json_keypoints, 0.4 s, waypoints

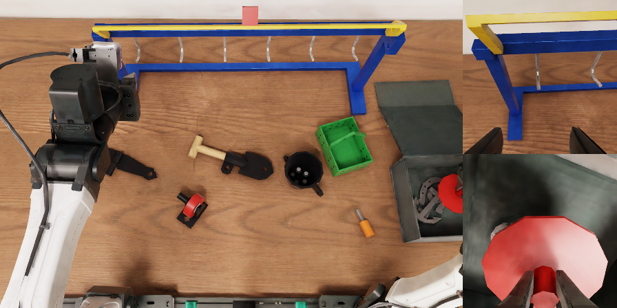R 248 -476 80, 0 0 -100, -93 -37 0, 17. L 404 232 291, 86 -4 -51, -4 -100 1, 46. Camera 42 35 898, 34 -1 -94, 0 -100 0
{"right": {"points": [248.6, -476.2, 200.0, 265.1, -469.5, 79.9, 231.0, -483.1, 80.1]}, "left": {"points": [300.3, 236.3, 351.3, 402.4, 199.1, 290.8, 404.9, 264.6, 290.3]}}

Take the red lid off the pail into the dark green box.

{"right": {"points": [247.7, -477.1, 200.0, 275.7, -466.1, 79.9, 218.7, -488.5, 80.2]}, "left": {"points": [298.2, 233.2, 347.1, 397.9, 172.6, 287.4, 405.6, 277.9, 286.8]}}
